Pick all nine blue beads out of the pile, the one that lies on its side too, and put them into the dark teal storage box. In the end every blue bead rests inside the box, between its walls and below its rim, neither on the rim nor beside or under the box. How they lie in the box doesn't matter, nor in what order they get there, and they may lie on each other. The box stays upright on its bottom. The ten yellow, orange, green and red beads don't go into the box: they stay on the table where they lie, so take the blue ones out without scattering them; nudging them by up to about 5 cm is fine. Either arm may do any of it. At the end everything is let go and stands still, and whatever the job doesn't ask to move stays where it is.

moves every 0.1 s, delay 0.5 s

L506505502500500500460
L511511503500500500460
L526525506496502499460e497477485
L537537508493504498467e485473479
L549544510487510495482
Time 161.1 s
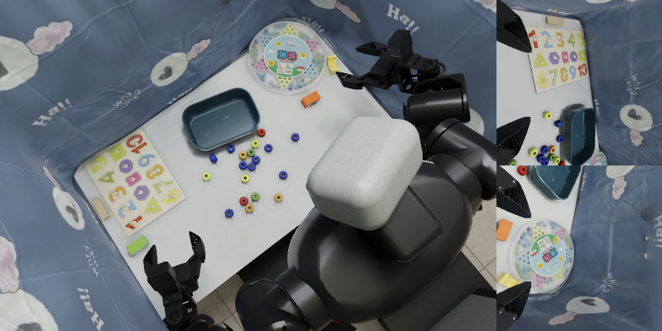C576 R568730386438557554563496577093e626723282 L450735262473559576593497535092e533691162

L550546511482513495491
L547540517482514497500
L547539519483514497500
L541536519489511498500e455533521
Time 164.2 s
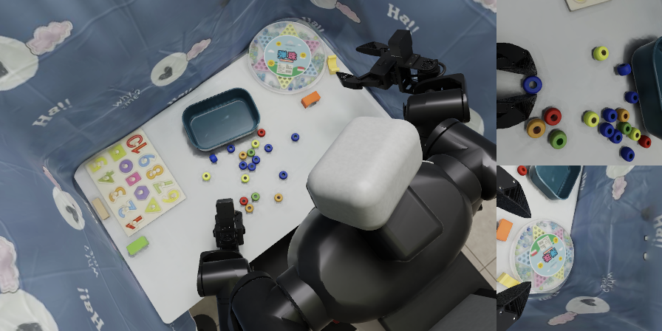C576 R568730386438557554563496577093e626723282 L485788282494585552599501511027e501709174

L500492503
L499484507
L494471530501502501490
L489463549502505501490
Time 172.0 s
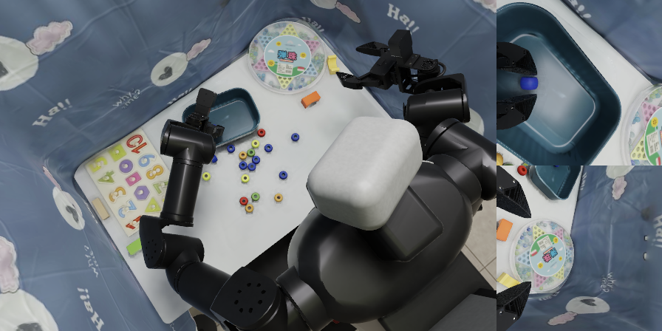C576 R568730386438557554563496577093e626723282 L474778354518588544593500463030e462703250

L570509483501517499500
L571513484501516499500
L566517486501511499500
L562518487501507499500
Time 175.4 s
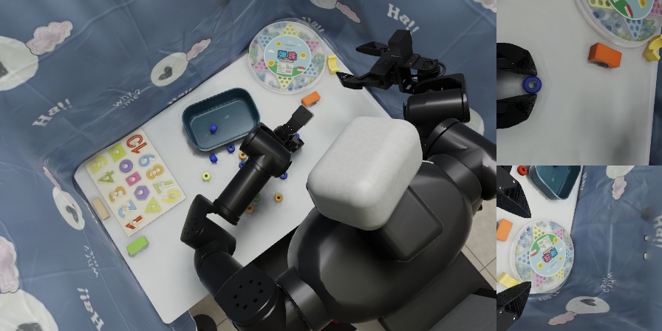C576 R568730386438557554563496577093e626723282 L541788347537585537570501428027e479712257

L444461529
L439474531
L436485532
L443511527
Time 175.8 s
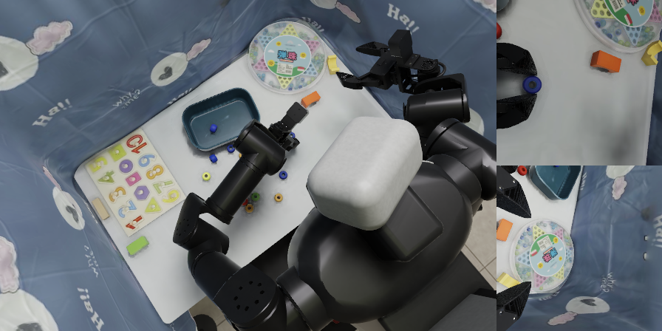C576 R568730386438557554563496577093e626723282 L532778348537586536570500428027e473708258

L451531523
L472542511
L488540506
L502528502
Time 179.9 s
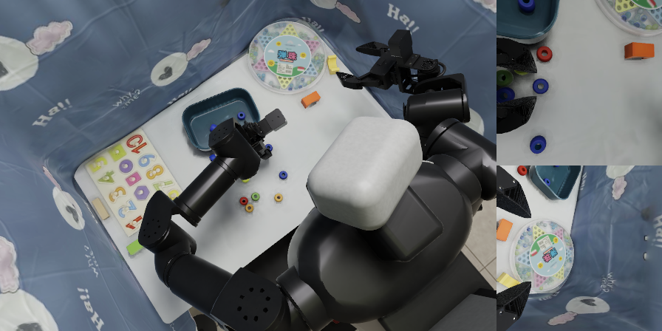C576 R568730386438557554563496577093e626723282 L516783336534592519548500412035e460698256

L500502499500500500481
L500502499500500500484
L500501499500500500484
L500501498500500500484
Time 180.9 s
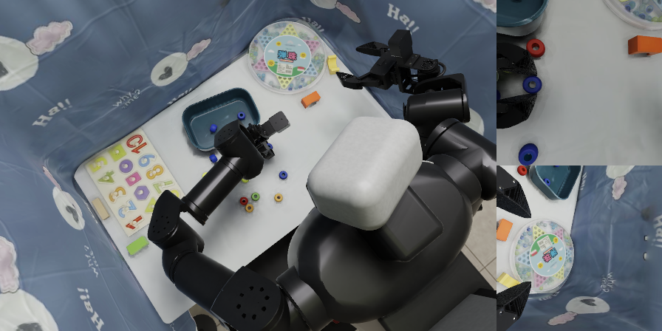C576 R568730386438557554563496577093e626723282 L518788337534592520548501412027e462700257

L493463508
L486447515
L470449528
L460459535
L450483540
L447500542
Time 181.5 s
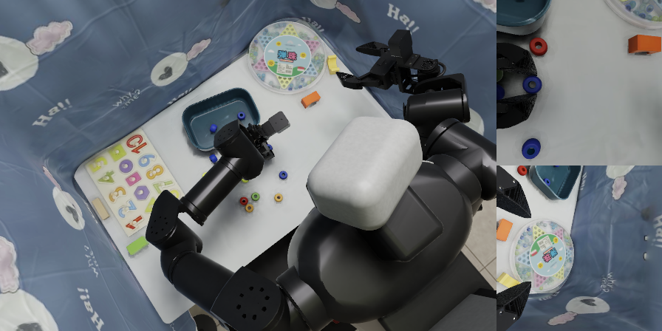C576 R568730386438557554563496577093e626723282 L517782336535592517548499412027e460697257

L455522533
L463534528e520509517
L479538515e522514514
L490535507
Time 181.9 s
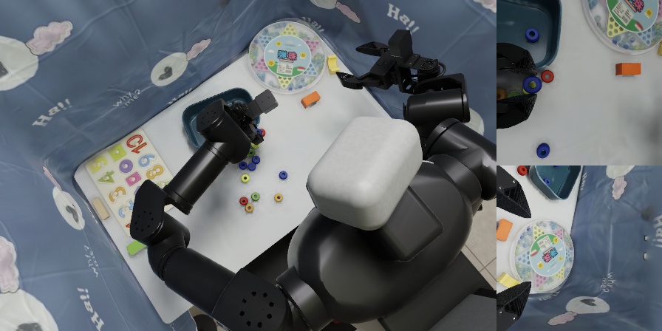C576 R568730386438557554563496577093e626723282 L503767348535592519547500412027e457690262

L497523504
L499514503
L500505503
L501500502
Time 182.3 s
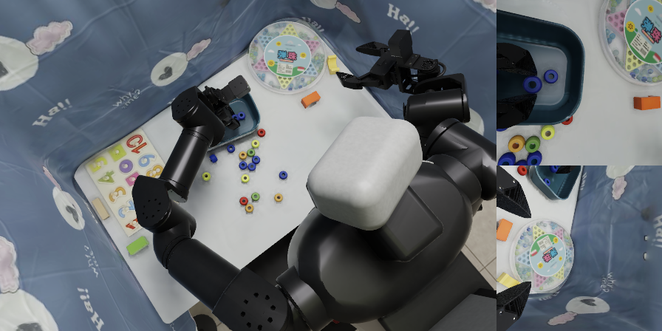C576 R568730386438557554563496577093e626723282 L488779359534592519548501412027e461689267

L501498502
L501498502
L501498502
L501498502
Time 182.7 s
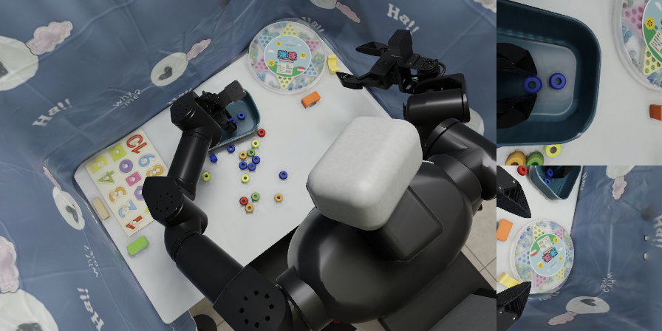C576 R568730386438557554563496577093e626723282 L487787359534592519548500412027e465692269

L501499502
L501499502
hold
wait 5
L499499500500500500514
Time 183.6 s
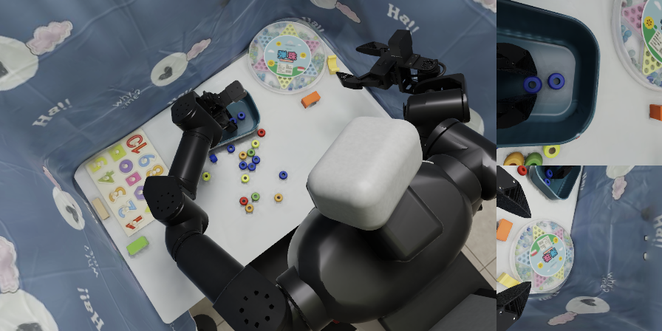C576 R568730386438557554563496577093e626723282 L487786360535592519548500412027e466692270

L499499500500500500510
L500489499500500500507
L501480498
L508462490
L516449480
L528455465
L537468453
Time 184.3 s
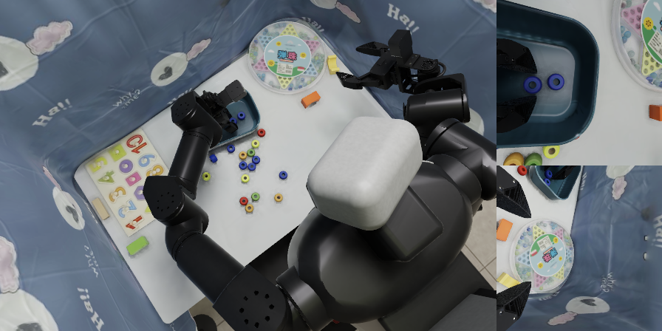C576 R568730386438557554563496577093e626723282 L487785360534592519548500412035e464691268

L543487444
L545498442499501499500
L546509441e505528470
L545514442e510532471
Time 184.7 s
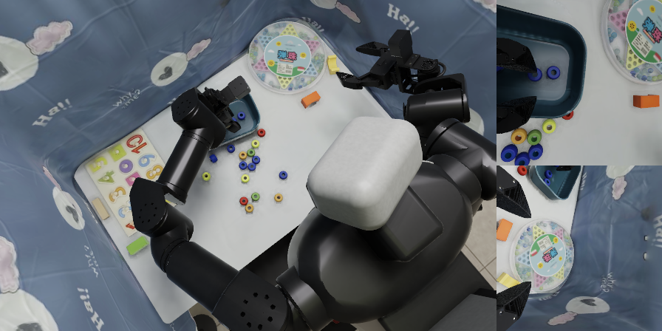C576 R568730386438557554563496577093e626723282 L492768353533592520549501413035e457689262

L544520446
L540522451
L529519465
L519516477
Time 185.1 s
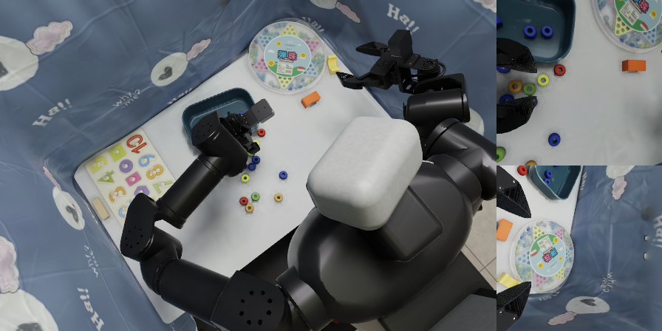C576 R568730386438557554563496577093e626723282 L509766331533592520549501413035e453694250

L507508491
L504503494
L501500498
hold
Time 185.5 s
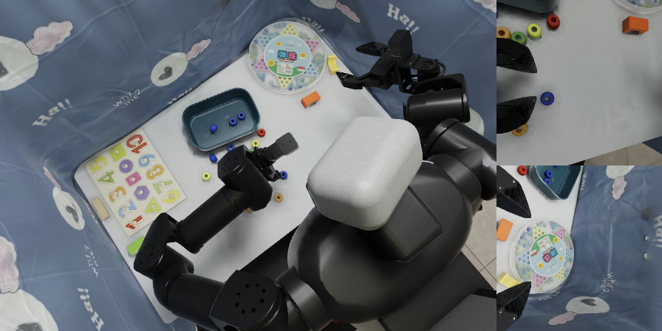C576 R568730386438557554563496577093e626723282 L524774313534592519548500412035e457703242

hold
hold
hold
L505513500
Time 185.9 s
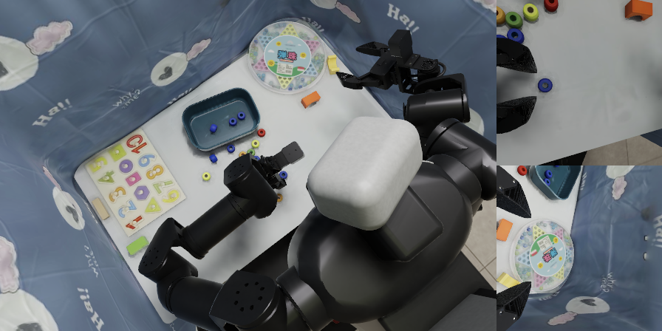C576 R568730386438557554563496577093e626723282 L525776311534592519548500412035e459706240

L509525502
L510528501
L508524502
L506517503
L505512502
L503506502500499500475
L501503501500499500475
L500501501500500500481
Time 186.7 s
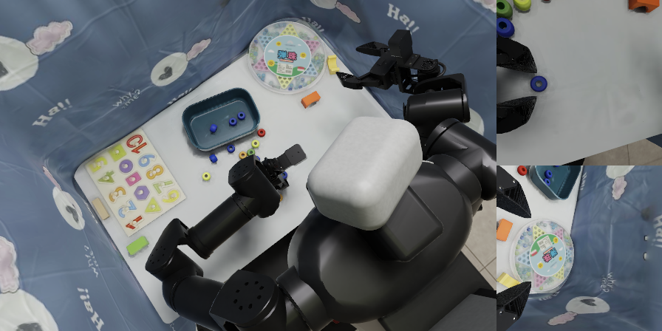C576 R568730386438557554563496577093e626723282 L529785312534592519548500412035e462708240

L499501501500500501484
L499501500500500501484
L499501500500500500484
hold
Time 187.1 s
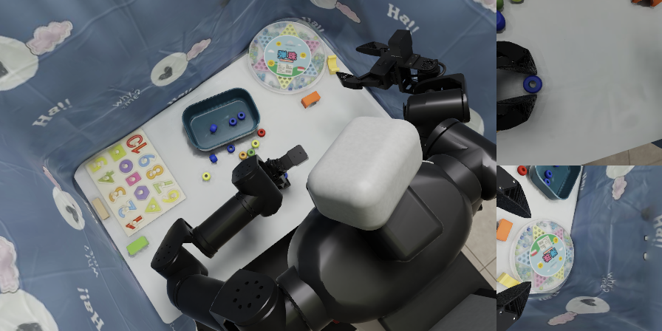C576 R568730386438557554563496577093e626723282 L530788312534592519549500413027e464710240

hold
hold
hold
L494493501
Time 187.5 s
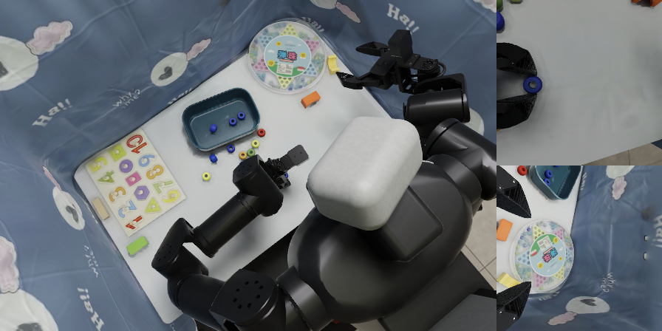C576 R568730386438557554563496577093e626723282 L530788313534592519549500413027e464710240

L488484503
L475470517
L464461530
L454462543
L451467546
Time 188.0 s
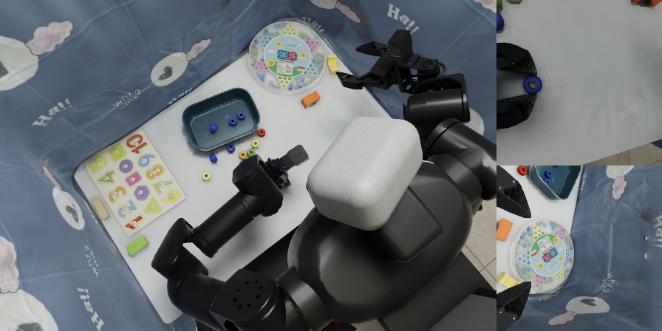C576 R568730386438557554563496577093e626723282 L529788312534592518549499413027e463708241

L449474547
L448478549
L448488550
L450495551
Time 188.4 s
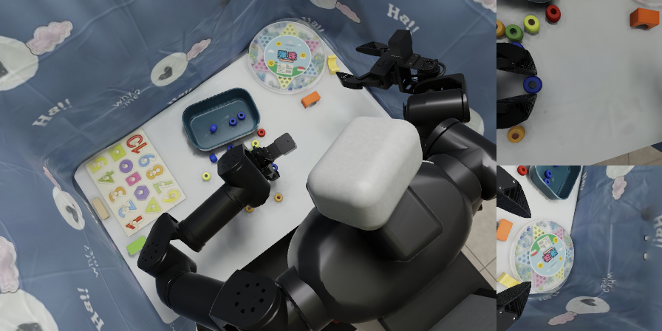C576 R568730386438557554563496577093e626723282 L516775321535592518548499412027e456701244

L455515544
L461530539
L476539522e524512522
L488538512e524515516
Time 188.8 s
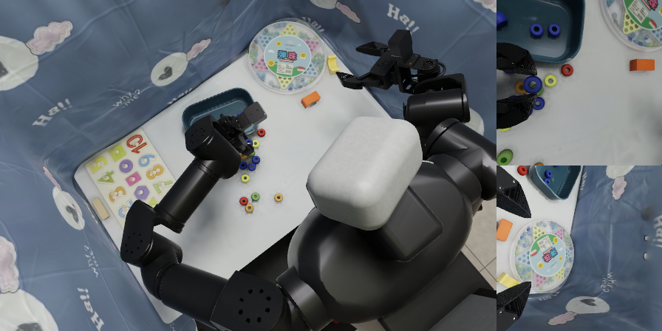C576 R568730386438557554563496577093e626723282 L496768340535592519548499412027e453692253

L501529504
L503519501
L503507502
L504502501
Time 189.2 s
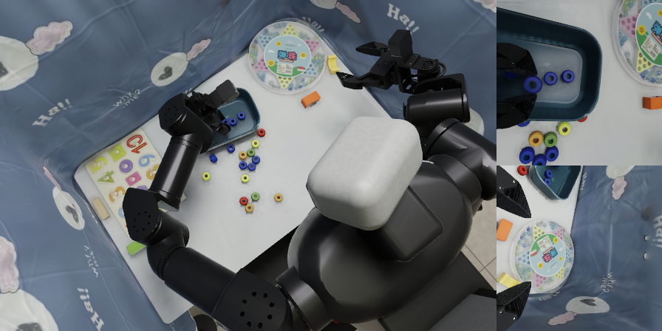C576 R568730386438557554563496577093e626723282 L478777356533592520549501413027e457690262

L504499502
L504499502
L504499502
L503499502
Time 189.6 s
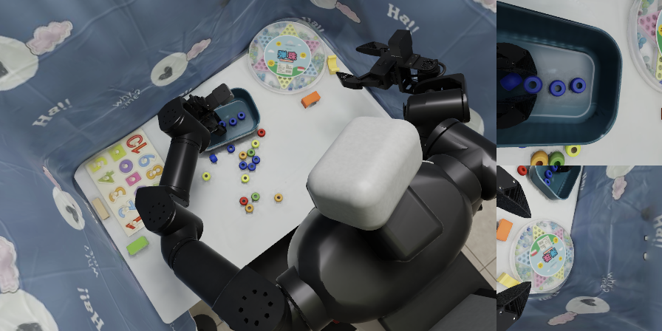C576 R568730386438557554563496577093e626723282 L478786356534592519549500413027e463693265

hold
hold
hold
hold
